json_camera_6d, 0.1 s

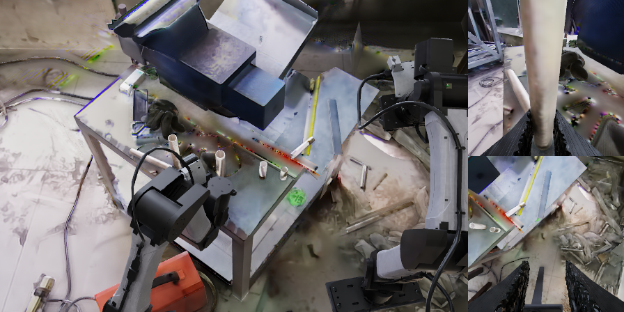R 323 -81 990, -7 8 99, 99 -13 8, 38. L -142 32 1232, -55 -62 56, 83 -47 30, 20. Camera 1106, 0 -52 -85
{"right": {"position": [0.323, -0.081, 0.990], "rotation": [-0.139, -0.988, 0.066, 0.988, -0.133, 0.084], "gripper": 0.038}, "left": {"position": [-0.142, 0.032, 1.232], "rotation": [-0.073, -0.631, -0.772, 0.831, -0.467, 0.302], "gripper": 0.020}}

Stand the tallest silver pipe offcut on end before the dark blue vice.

{"right": {"position": [0.323, -0.081, 0.990], "rotation": [-0.139, -0.988, 0.066, 0.987, -0.133, 0.085], "gripper": 0.038}, "left": {"position": [-0.142, 0.033, 1.234], "rotation": [-0.066, -0.636, -0.768, 0.831, -0.461, 0.311], "gripper": 0.000}}
